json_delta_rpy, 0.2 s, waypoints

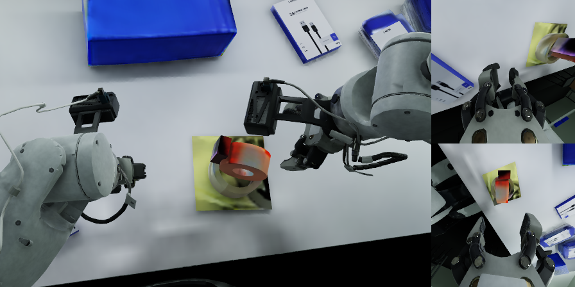R 358 -120 224, 7 18 -98, 93 -36 0, 79. L 362 124 92, 18 -35 -92, -6 -94 35, 19. Camera 174 177 863, 28 -26 -93, -14 -96 22

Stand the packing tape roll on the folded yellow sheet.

{"done": true}
